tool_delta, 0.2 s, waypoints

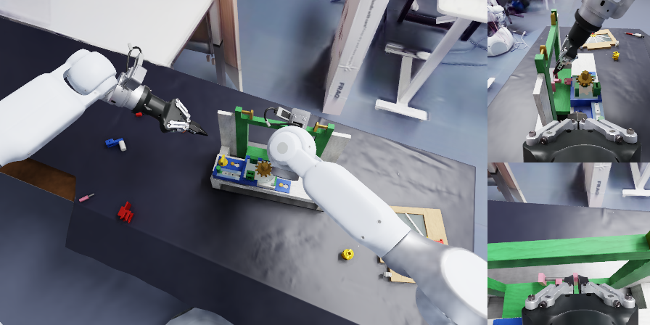R 132 789 434, 14 86 48, 96 0 -27, 7. L -102 689 423, 77 62 -14, -18 0 -98, 0. Camera 898, 0 90 44, 100 0 0

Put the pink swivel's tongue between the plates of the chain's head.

R501500503500500501493 L500500500500500500500
